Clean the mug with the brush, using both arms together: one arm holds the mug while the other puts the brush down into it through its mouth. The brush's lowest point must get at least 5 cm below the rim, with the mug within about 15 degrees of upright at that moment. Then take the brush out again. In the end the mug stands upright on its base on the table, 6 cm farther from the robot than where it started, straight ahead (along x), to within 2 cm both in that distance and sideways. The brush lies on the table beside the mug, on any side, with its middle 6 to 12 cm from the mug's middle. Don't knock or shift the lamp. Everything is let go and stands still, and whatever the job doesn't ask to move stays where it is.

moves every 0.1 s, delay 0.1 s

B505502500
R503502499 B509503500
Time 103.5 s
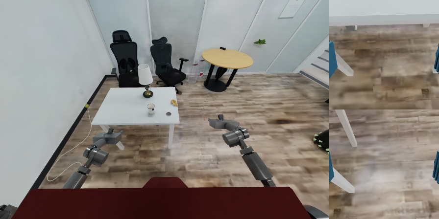C548 R591664371502567575600501497075e596627251 L403682356500567574600502498075e398630234 E500547

R503502499 B514505500
R502501499 B517506500
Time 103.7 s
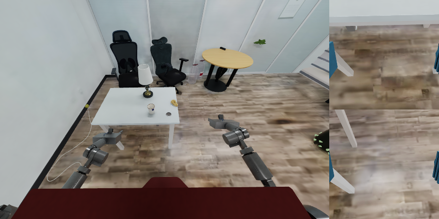C548 R591664371502566575600501497075e596627251 L403682356500567574600502498075e398630234 E500547

R502501499 B517507500
B517507500
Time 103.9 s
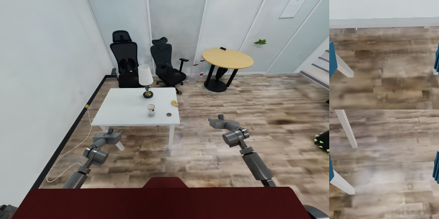C548 R591664371502566575600501497075e596627251 L403682356500567574600502498075e398630234 E500547

B517507500
B517507500
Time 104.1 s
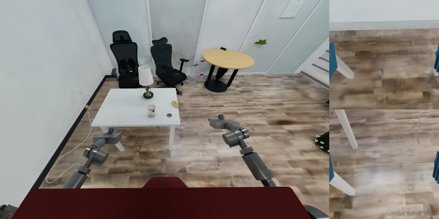C548 R591664371502566575600501497075e596627251 L403682356500567574600502498075e398630234 E500547

B517507500
B517507500
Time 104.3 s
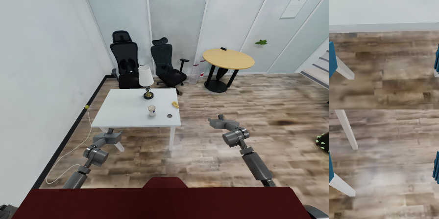C548 R591664371502566575600501497075e596627251 L403682356500567574600502498075e398630234 E500547

B517507500
B517507500
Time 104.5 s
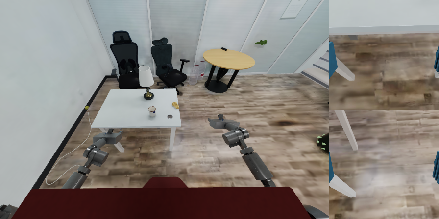C548 R591664371502566575600501497075e596627251 L403682356500567574600502498075e398630234 E500547

B517507500
B517507500
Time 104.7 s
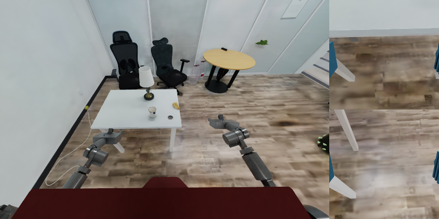C548 R591664371502566575600501497075e596627251 L403682356500567574600502498075e398630234 E500547

B516508500
B516508500
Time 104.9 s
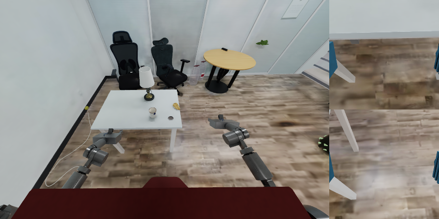C548 R591664371502566575600501497075e596627251 L403682356500567574600502498075e398630234 E500547

B517507500
B517507500
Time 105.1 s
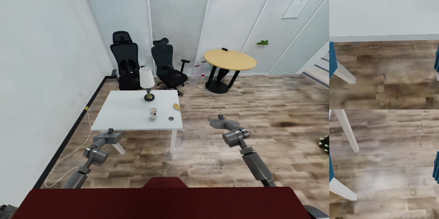C548 R591664371502566575600501497075e596627251 L403682356500567574600502498075e398630234 E500547

B517507500
B517507500
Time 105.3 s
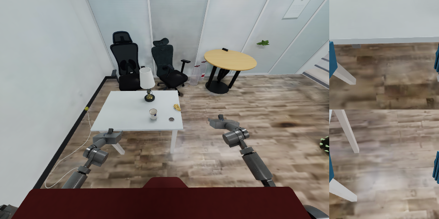C548 R591664371502566575600501497075e596627251 L403682356500567574600502498075e398630234 E500547

B517507500
B517507500
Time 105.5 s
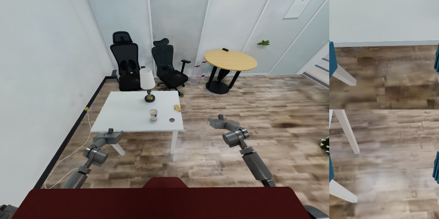C548 R591664371502566575600501497075e596627251 L403682356500567574600502498075e398630234 E500547

B517507500
B517507500
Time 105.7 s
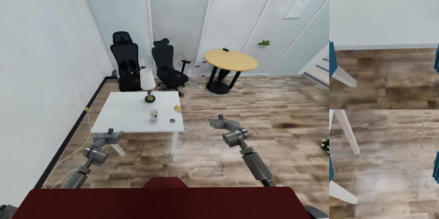C548 R591664371502566575600501497075e596627251 L403682356500567574600502498075e398630234 E500547

B517507500
B517507500
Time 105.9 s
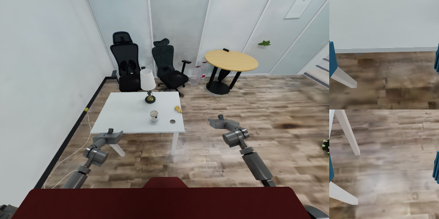C548 R591664371502566575600501497075e596627251 L403682356500567574600502498075e398630234 E500547

B517507500
B517507500
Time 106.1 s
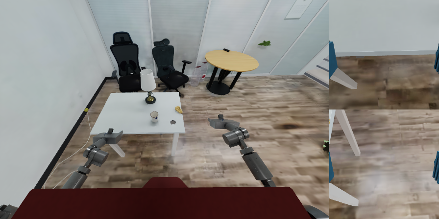C548 R591664371502566575600501497075e596627251 L403682356500567574600502498075e398630234 E500547

B517507500
B517507500
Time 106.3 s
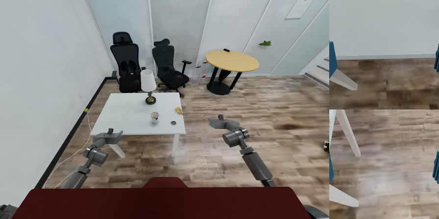C548 R591664371502566575600501497075e596627251 L403682356500567574600502498075e398630234 E500547

B517507500
B516507500
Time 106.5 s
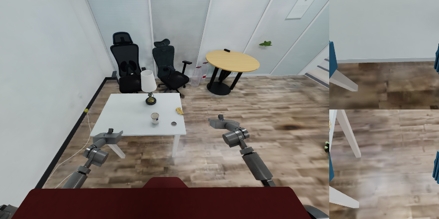C548 R591664371502566575600501497075e596627251 L403682356500567574600502498075e398630234 E500547

B516507500
B516507500
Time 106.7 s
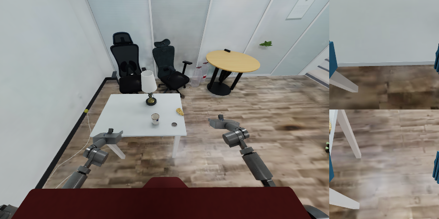C548 R591664371502566575600501497075e596627251 L403682356500567574600502498075e398630234 E500547

B517507500
B517507500
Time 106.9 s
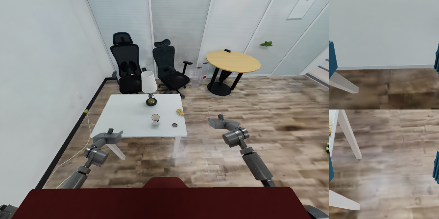C548 R591664371502566575600501497075e596627251 L403682356500567574600502498075e398630234 E500547

B517507500
B517507500
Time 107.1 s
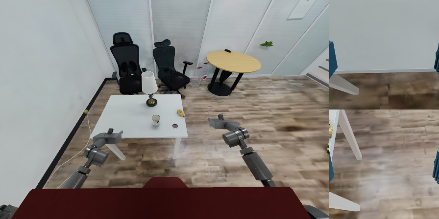C548 R591664371502566575600501497075e596627251 L403682356500567574600502498075e398630234 E500547

B517507500
B517507500
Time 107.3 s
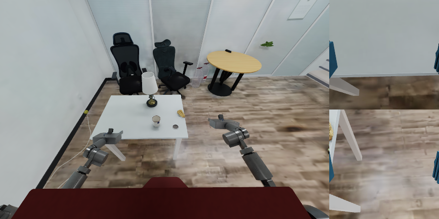C548 R591664371502566575600501497075e596627251 L403682356500567574600502498075e398630234 E500547

B517508500
B517508500
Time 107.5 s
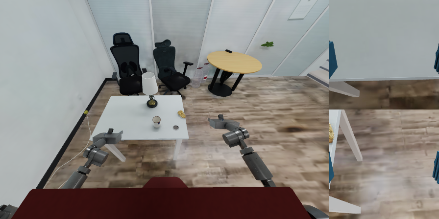C548 R591664371502566575600501497075e596627251 L403682356500567574600502498075e398630234 E500547

B517508500
B517507500
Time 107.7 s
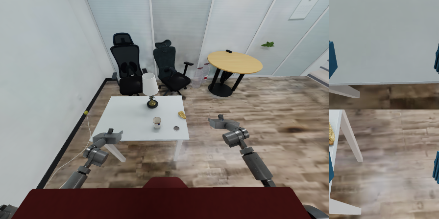C548 R591664371502566575600501497075e596627251 L403682356500567574600502498075e398630234 E500547

B517507500
B517507500
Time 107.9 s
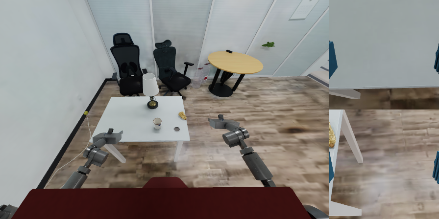C548 R591664371502566575600501497075e596627251 L403682356500567574600502498075e398630234 E500547

B517507500
B517507500
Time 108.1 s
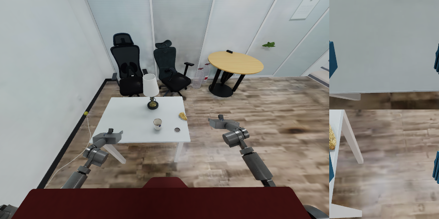C548 R591664371502566575600501497075e596627251 L403682356500567574600502498075e398630234 E500547

B517507500
B517507500
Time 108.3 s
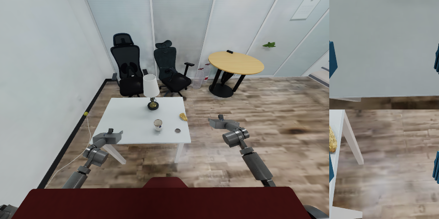C548 R591664371502566575600501497075e596627251 L403682356500567574600502498075e398630234 E500547

B517507500
B517507500
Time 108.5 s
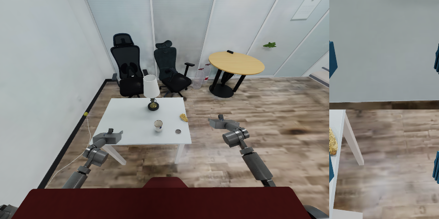C548 R591664371502566575600501497075e596627251 L403682356500567574600502498075e398630234 E500547

B517507500
B517507500
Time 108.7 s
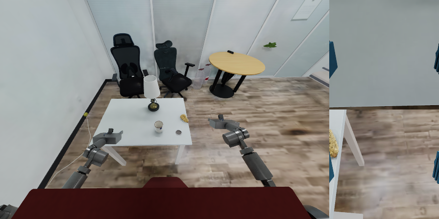C548 R591664371502566575600501497075e596627251 L403682356500567574600502498075e398630234 E500547

B517507500
B517507500
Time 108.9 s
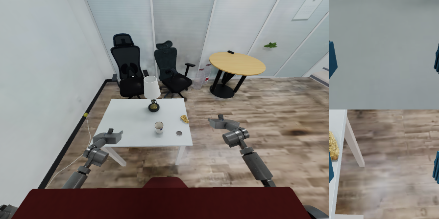C548 R591664371502566575600501497075e596627251 L403682356500567574600502498075e398630234 E500547

B517507500
B517507500
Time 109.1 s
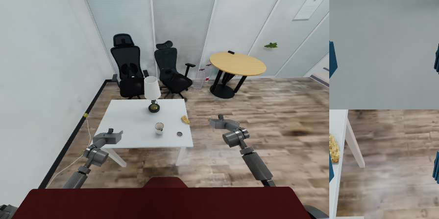C548 R591664371502566575600501497075e596627251 L403682356500567574600502498075e398630234 E500547

B517507500
B517507500
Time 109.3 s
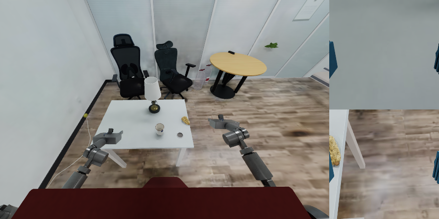C548 R591664371502566575600501497075e596627251 L403682356500567574600502498075e398630234 E500547

B516507500
B516507500
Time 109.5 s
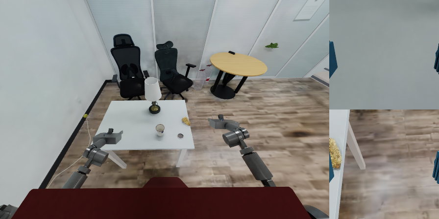C548 R591664371502566575600501497075e596627251 L403682356500567574600502498075e398630234 E500547

B516507500
B517507500
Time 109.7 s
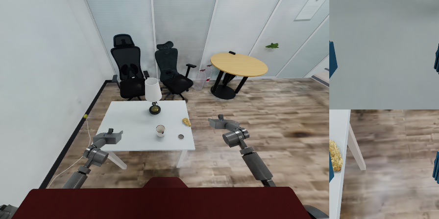C548 R591664371502566575600501497075e596627251 L403682356500567574600502498075e398630234 E500547

B517507500
B517507500
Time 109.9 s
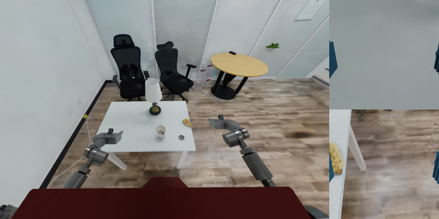C548 R591664371502566575600501497075e596627251 L403682356500567574600502498075e398630234 E500547

B517507500
B517507500
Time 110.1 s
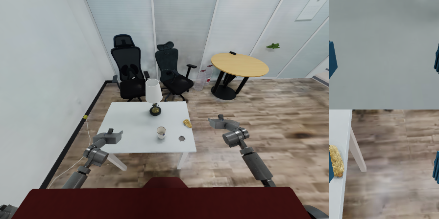C548 R591664371502566575600501497075e596627251 L403682356500567574600502498075e398630234 E500547

B517508500
B517508500
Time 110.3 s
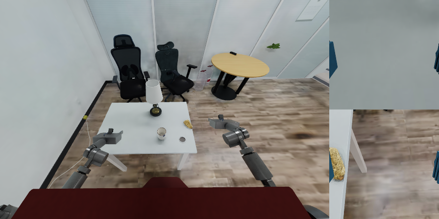C548 R591664371502566575600501497075e596627251 L403682356500567574600502498075e398630234 E500547

B517508500
B517507500
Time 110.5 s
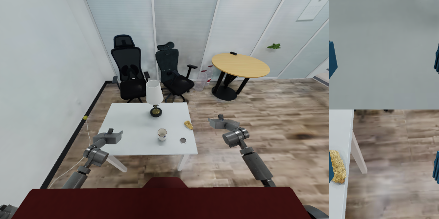C548 R591664371502566575600501497075e596627251 L403682356500567574600502498075e398630234 E500547

B517507500
B517507500
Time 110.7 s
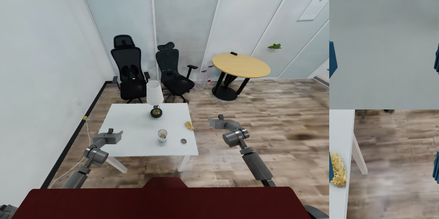C548 R591664371502566575600501497075e596627251 L403682356500567574600502498075e398630234 E500547

B517507500
B517507500
